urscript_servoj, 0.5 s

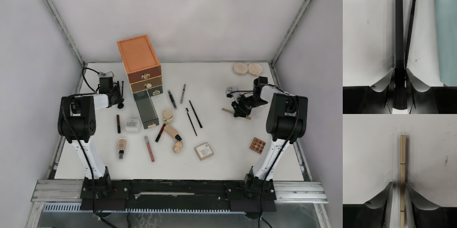R joints -9 114 72 -39 -34 -73, 383 -303 18, 22 52 -82, 92 -40 -1, 18. L joints 1 113 62 6 -1 -15, 472 311 21, 71 3 -71, 23 -96 18, 16. Camera -171 12 940, 51 2 -86, 1 -100 -1
servoj([-0.1650, 1.9943, 1.2643, -0.6856, -0.5881, -1.2753]) # right
rq_move(200) # right
servoj([0.0179, 1.9758, 1.0803, 0.1070, -0.0252, -0.2663]) # left
rq_move(209) # left

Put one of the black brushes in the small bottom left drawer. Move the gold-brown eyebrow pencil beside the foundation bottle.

servoj([-0.1611, 2.0260, 1.2977, -0.6834, -0.5882, -1.2706]) # right
rq_move(255) # right
servoj([0.0227, 1.9784, 1.0857, 0.0885, -0.0308, -0.2666]) # left
rq_move(255) # left
